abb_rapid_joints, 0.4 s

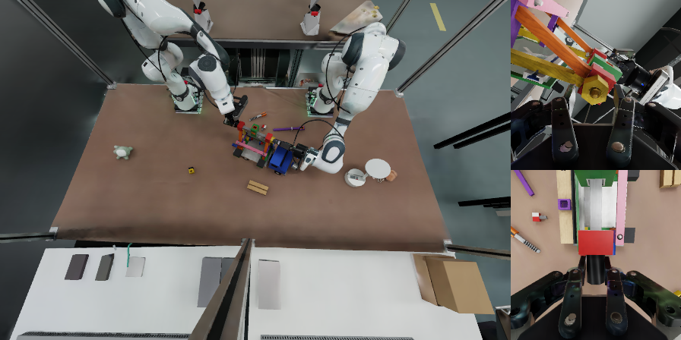R joints 53 -5 -4 -127 6 133 -19, 352 -93 283, 4 18 -98, 91 -42 -4, 24. L joints -10 29 -4 -111 -80 83 19, 452 127 277, -42 -91 0, 49 -23 84, 44. Camera 877 25 1053, -31 0 -95, -2 100 0
T_ROB_R: MoveAbsJ [52.9,-5.4,-4.1,-127.5,5.8,132.6,-19.1], vmax, fine, tool0;
T_ROB_R: g_MoveTo 24.2;
T_ROB_L: MoveAbsJ [-9.7,29.2,-3.8,-111.1,-80.4,83.3,18.7], vmax, fine, tool0;
T_ROB_L: g_MoveTo 44.4;

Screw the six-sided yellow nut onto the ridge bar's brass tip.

T_ROB_R: g_MoveTo 0.0;
T_ROB_L: MoveAbsJ [-10.5,29.3,-2.8,-111.4,-81.6,82.9,-38.3], vmax, fine, tool0;
T_ROB_L: g_MoveTo 44.5;
